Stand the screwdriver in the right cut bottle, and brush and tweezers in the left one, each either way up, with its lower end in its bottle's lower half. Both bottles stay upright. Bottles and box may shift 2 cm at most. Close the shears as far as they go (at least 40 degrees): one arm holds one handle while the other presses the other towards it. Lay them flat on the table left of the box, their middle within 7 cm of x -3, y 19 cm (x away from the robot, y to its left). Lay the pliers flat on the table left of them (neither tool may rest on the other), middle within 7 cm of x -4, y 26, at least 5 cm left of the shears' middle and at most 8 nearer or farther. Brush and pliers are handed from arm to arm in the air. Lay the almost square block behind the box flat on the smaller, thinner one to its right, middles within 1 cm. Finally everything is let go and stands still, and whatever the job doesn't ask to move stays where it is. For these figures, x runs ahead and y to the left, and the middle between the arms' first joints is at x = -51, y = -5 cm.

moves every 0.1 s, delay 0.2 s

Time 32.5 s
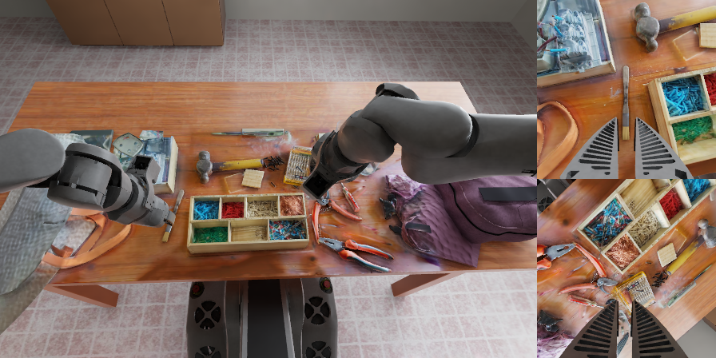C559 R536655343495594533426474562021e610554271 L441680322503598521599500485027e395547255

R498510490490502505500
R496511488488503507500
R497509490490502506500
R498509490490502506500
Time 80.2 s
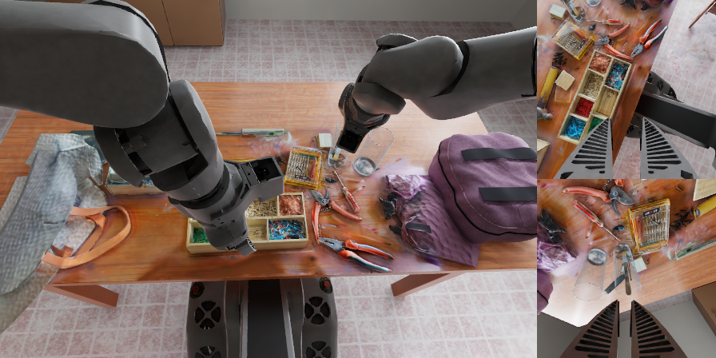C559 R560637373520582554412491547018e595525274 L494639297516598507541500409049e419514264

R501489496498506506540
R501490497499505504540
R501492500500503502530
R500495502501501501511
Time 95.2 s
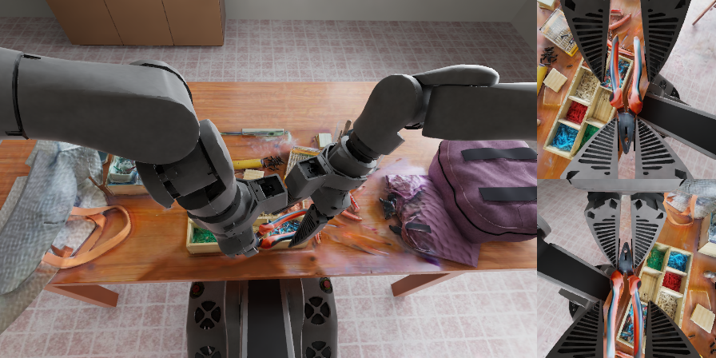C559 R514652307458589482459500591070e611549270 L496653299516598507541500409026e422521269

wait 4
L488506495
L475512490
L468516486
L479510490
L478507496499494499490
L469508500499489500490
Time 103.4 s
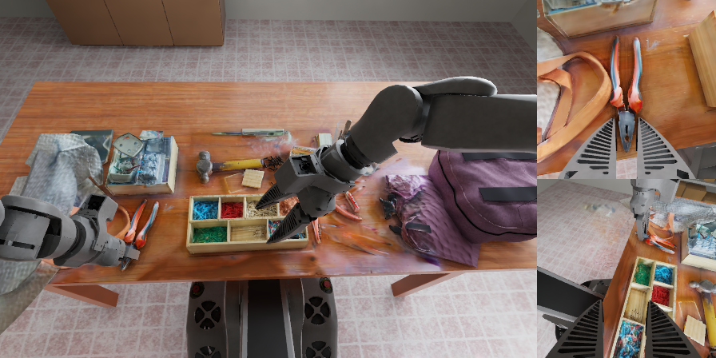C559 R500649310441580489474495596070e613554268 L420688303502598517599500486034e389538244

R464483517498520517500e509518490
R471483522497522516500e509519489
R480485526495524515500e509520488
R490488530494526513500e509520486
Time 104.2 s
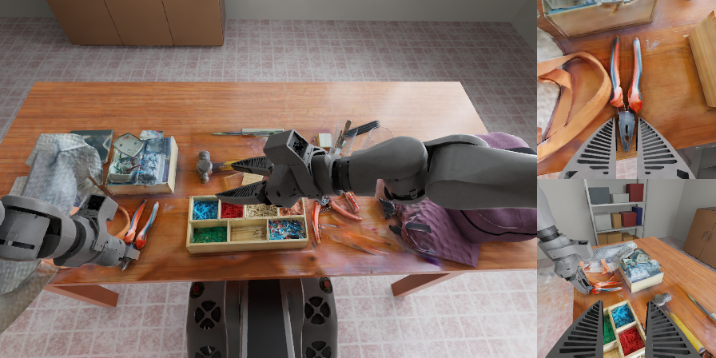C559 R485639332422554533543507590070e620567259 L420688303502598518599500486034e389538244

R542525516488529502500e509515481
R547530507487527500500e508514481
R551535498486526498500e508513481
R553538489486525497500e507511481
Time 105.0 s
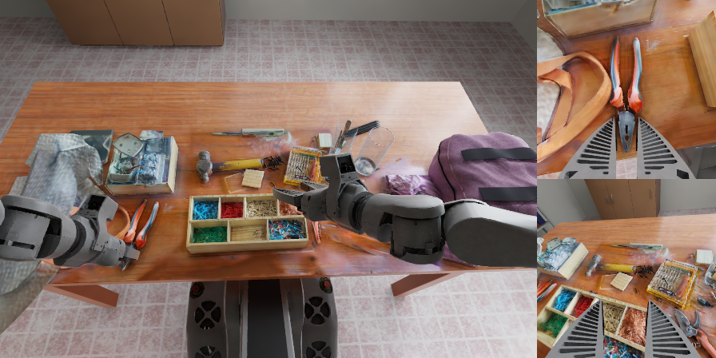C559 R524663335463574556592524530070e627576246 L420688303502598518599500486034e389538244

R535524470489512495500e504504489
R527518475492509496500e503503490
R520513481494507497500e502503493
R511507489496504498500e501502496
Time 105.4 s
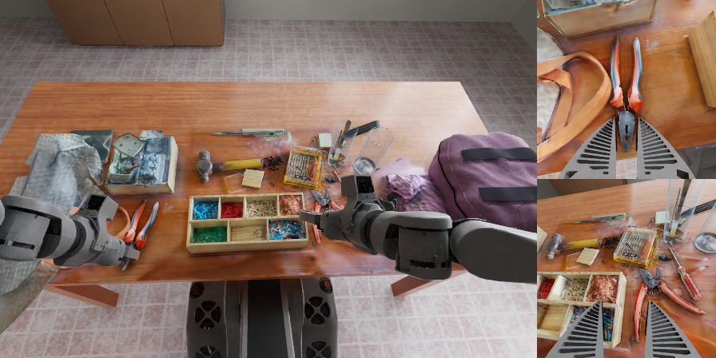C559 R540673324479585549598519510070e628578242 L420688303502598518599500486034e389538244

R504502496e500501498
hold
hold
hold
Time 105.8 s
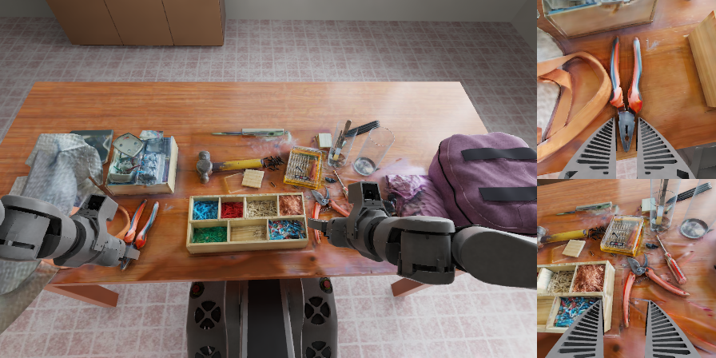C559 R542675322482587546598517506070e629578240 L420688303502598518599500486034e389538244

hold
R500502500500500500460
R499503500500500500460
R499508501500500500473
R498511502501500499500
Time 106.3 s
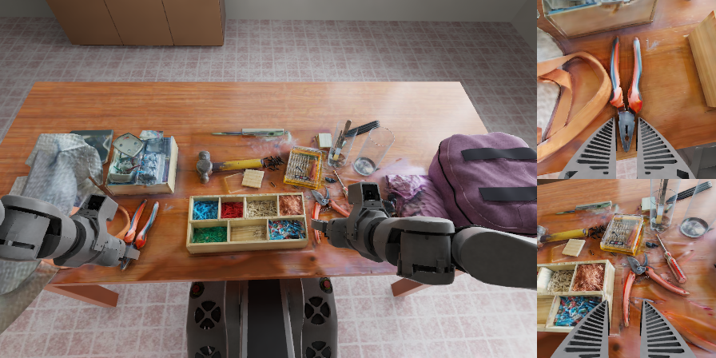C559 R542675321482587546598517506026e629579240 L420688303502598518599500486034e389538244

R497512501
R498512499500500498500
R499510500e497498508
R499509500e497496508
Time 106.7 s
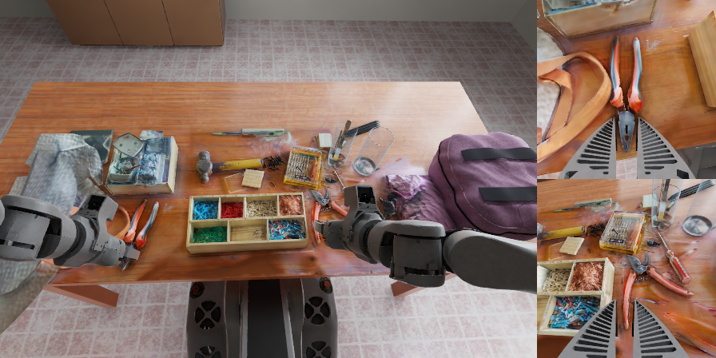C559 R542679322484587547599515506025e628580242 L420688303502598518599500486034e389538244

R498502508
R498502507502500499500
R498505503
R498506501
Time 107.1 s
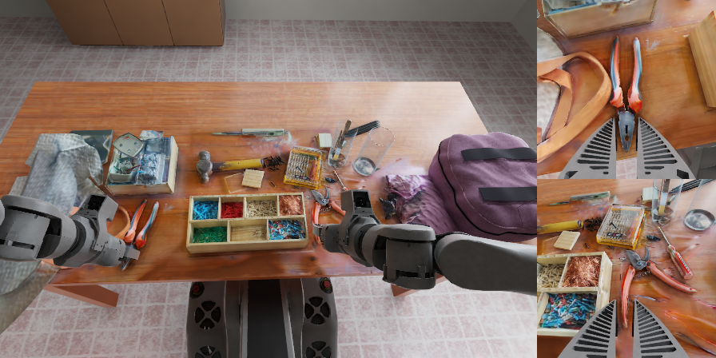C559 R542682322485587547599514506025e627580244 L420688303502598518599500486034e389538244

R500507500500500499500
R500507500
R500506499e498496507
R500506499e498494507
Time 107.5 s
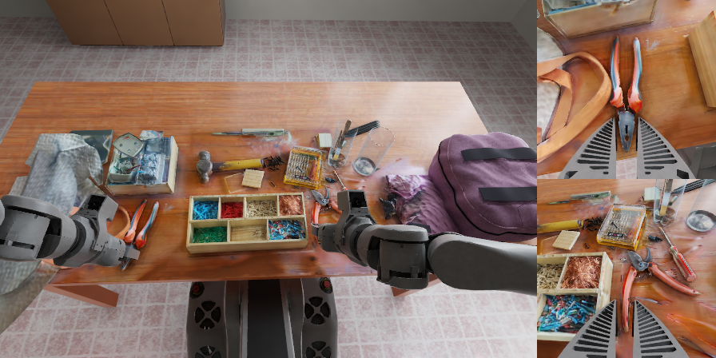C559 R541684322486587547599513506025e626580246 L420688303502598518599500486034e389538244

R498497508
R498498506
R499502503
R499504502
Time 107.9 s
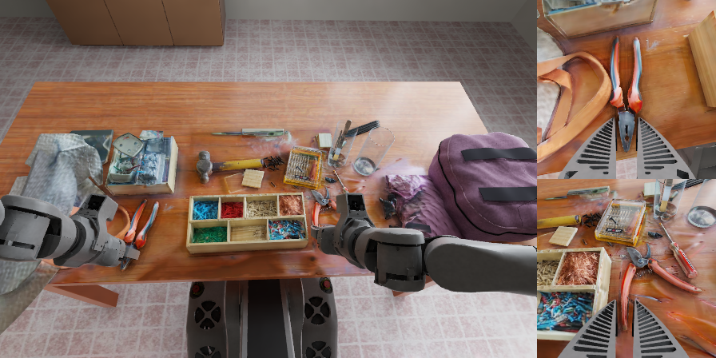C559 R541686322486587547599512506025e625580247 L420688303502598518599500486034e389538244

R499504501
R499504500
R499504500e498496506
R499504500e498495506
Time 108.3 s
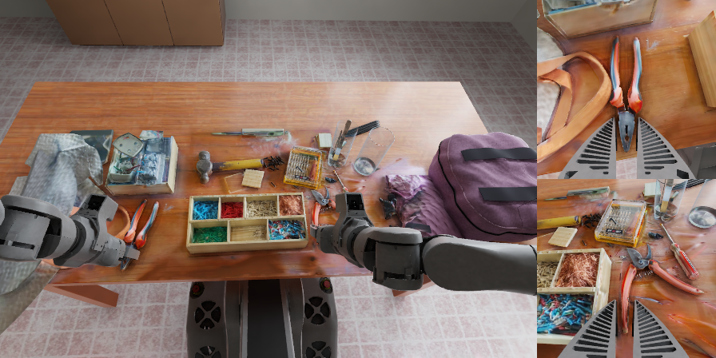C559 R541687322486587547599512506025e625580248 L420688303502598518599500486034e389538244

R498497506
R499499504
R499501502
R499502501
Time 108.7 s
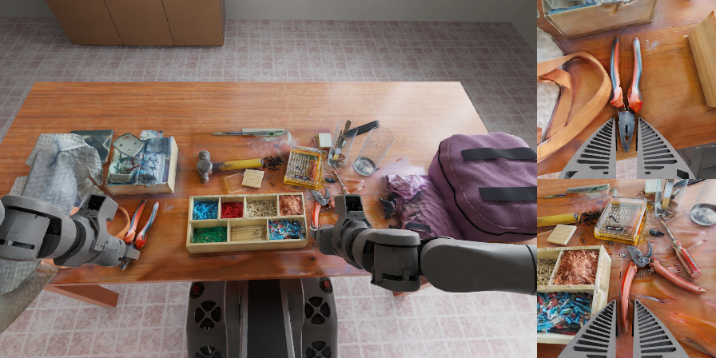C559 R541688322486587547599512506025e624579249 L420688303502598518599500486034e389538244

R499502501
R500502500500500500474e499496504
R500502500500500500474e499496504
R500500500500500500490
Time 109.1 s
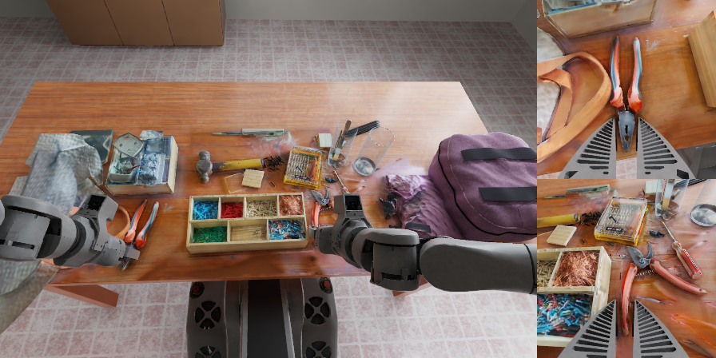C559 R541689322486587546599512506010e624579249 L420688303502598518599500486034e389538244

R500500500500500500490
R502499498500500500491
R502498498
R501499499
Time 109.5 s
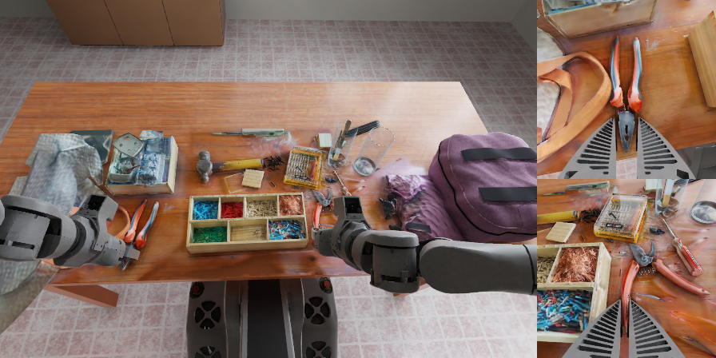C559 R541689321486588546599512506009e624578249 L420688303502598518599500485034e389538244

hold
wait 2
R500493502
R500487502
R500484502
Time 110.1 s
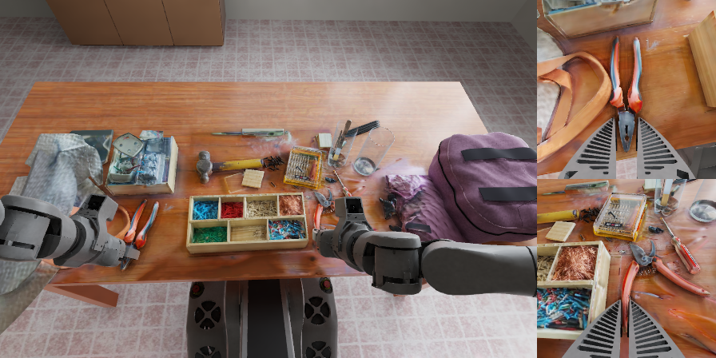C559 R541688321486588546599512506009e625578249 L420688303502598518599500485034e389538244

R500483503
R499482504
R499481504e502486502
R499487504501499500491e501487504
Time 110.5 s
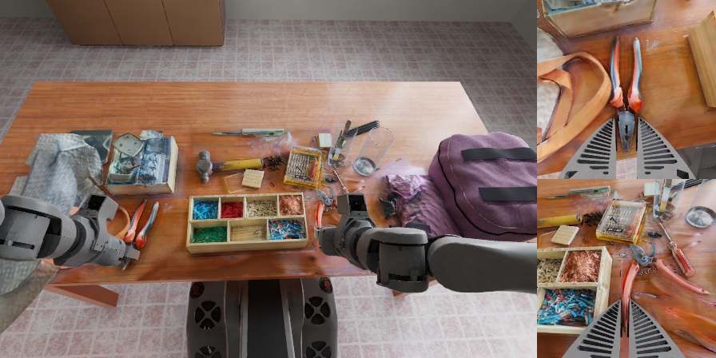C559 R541683320487588546599512506009e626575248 L420688303502598518599500485034e389538244

R499486508501497500491
R498484509501495501491
R500484507500495501491
R500483507501495500491
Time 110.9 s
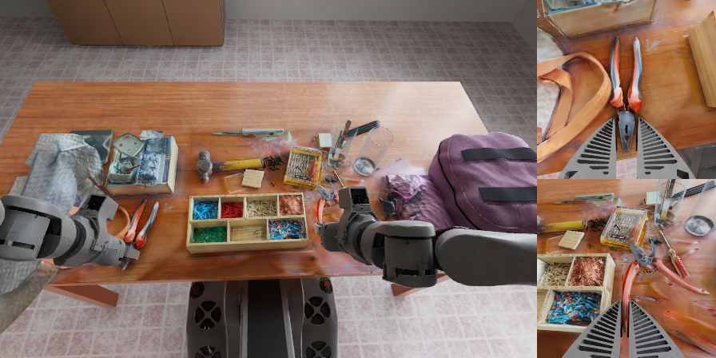C559 R541678321485588545599512511009e626571249 L420688303502598518599500485034e389538244

R500482508501495500491
R498487507501497501491e501487502
R499488509501496501491e501486503
R499484511501493500491
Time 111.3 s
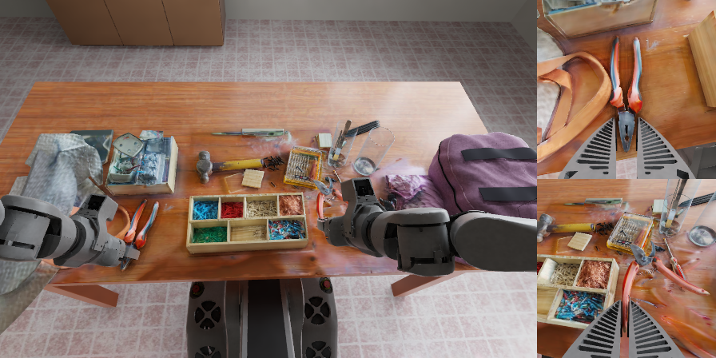C559 R541673322482588544598512517009e628567248 L420688303502598518599500485034e389538244

R500482512501492500491
R500485509501493500491
R500490507501496500491
R500494506
